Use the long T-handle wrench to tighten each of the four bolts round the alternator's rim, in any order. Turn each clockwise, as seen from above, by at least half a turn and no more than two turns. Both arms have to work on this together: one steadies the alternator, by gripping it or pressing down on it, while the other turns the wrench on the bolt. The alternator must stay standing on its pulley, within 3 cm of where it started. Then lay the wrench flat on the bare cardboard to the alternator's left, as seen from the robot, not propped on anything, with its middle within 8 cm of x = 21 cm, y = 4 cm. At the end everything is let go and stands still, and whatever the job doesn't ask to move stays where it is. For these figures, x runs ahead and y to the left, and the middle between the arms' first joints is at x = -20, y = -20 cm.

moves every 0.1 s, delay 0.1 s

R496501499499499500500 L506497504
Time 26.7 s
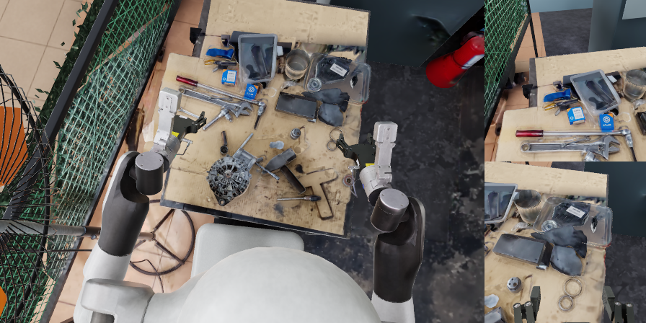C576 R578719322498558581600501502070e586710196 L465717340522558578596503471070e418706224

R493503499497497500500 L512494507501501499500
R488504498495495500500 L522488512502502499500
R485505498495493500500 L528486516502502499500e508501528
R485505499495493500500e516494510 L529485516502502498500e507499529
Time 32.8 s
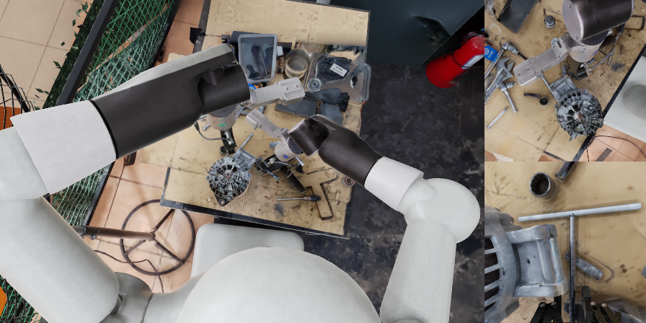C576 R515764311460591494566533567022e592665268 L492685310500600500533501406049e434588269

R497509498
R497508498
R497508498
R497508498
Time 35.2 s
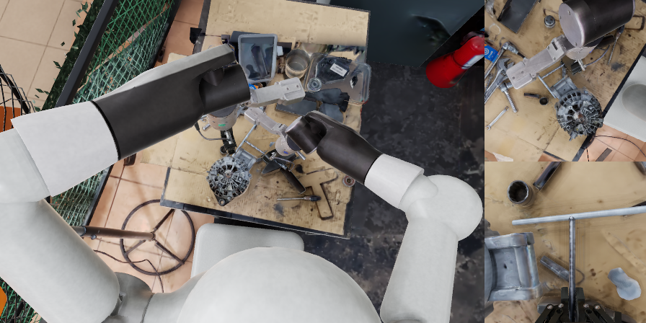C576 R519761320469595506565516574008e592662269 L492685310500600500533500406049e435586268

R508480514508500502493
R509472513512501504493
R509473513511502504493
R505480506511502506493
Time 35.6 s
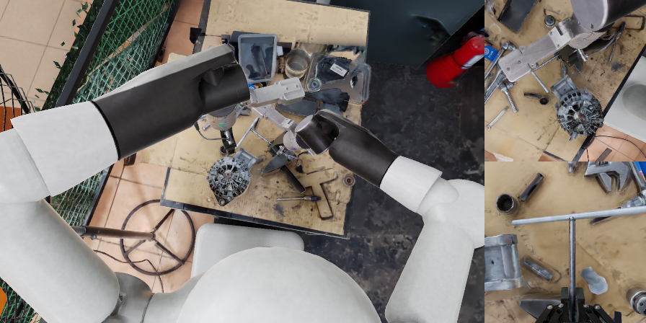C576 R523753326468593518566508575008e599658266 L492685310500600500533501406049e435586268

R502482501514502509493
R503485496514503511493
R503488493513504512493
R502490491513504512493
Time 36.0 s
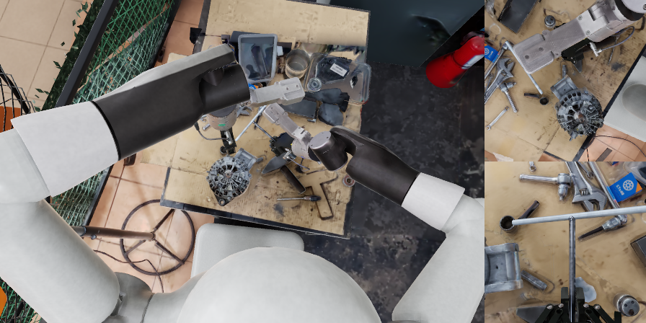C576 R524745327457582538568502574008e610659258 L492685310500600500533501406049e435586268

R502491491514503511493
R501491491513503511493
R501492490513503511493
R502492490513504511493
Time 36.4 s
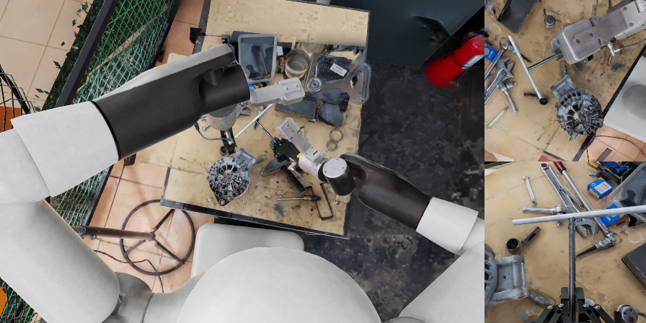C576 R524740324447564556571498570008e618662248 L492685310500600500533501406049e435586268

R502493489513504511493
R501493490513503511493
R501493490512503511493
R501493490513503511493e502518483
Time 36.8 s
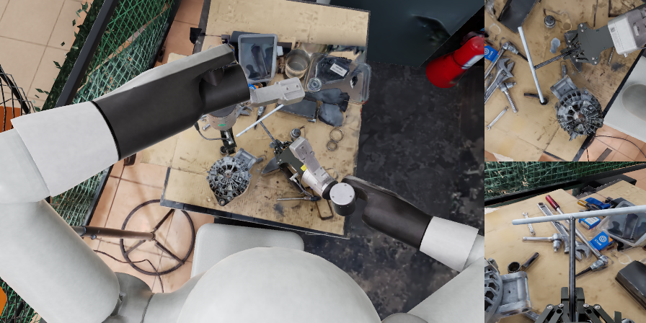C576 R524735322441541570575496566008e621667240 L492685310500600500533501406049e435586268

R502493491513503511493e499520485
R503494491512504512493
R502493492513504511493
R499493492513503511493
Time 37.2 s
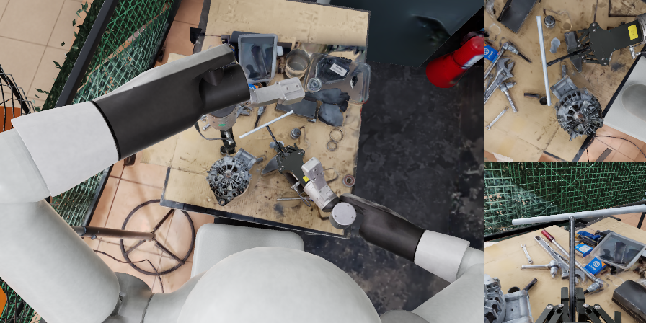C576 R525730318440516579579495561008e621674235 L492685310500600500533501406049e436586268

R498492492513503511493
R499491493514503511493 L508502500
R499492492514503512493 L516503500500502500500
R499493493513503511493 L526505501500505501500
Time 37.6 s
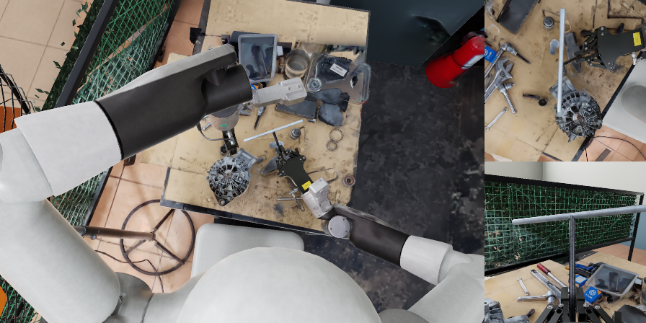C576 R525725316443489582582495556008e616682234 L494685310500600500533500406049e437586269

R498493493512503510493 L533507501500505501500
R498495496508502507493 L525506500500504501500
R499496495507502508493 L525506501500504501500
R500491495511502510493e481525487 L532506501500505501500e531507507
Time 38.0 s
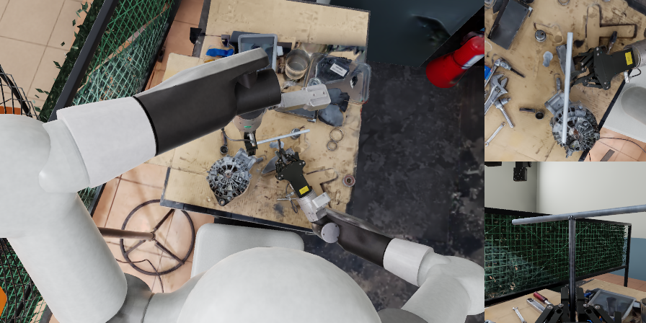C576 R526722313449469580585497553008e610691232 L505687310499600500527500404049e447588272

R498496496508502507493e483521487 L525506500499504501500
R500499497505502505493 L525506501500504501500
R500496497505502505493 L531507502500505501500
R499497499504501503493 L525506499500504501500
